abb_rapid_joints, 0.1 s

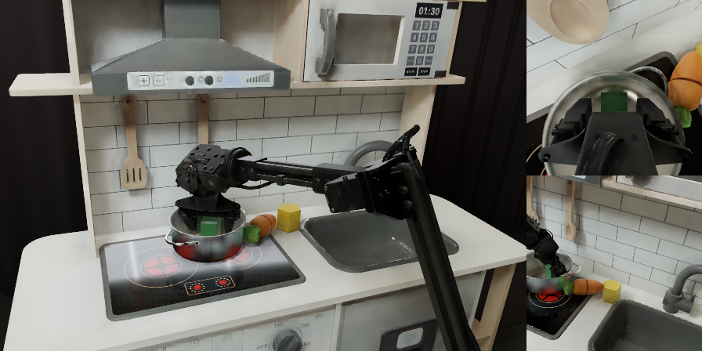R joints 24 27 -17 -29 64 62, 438 125 37, 45 -26 -85, -49 -87 1, 48. Camera -188 336 384, 84 -40 -37, -42 -91 4
MoveAbsJ [24.5,27.0,-17.4,-28.5,64.0,62.5], vmax, fine, tool0;
g_MoveTo 48.2;

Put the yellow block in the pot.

MoveAbsJ [26.1,20.7,-11.0,-34.2,59.3,68.2], vmax, fine, tool0;
g_MoveTo 51.2;
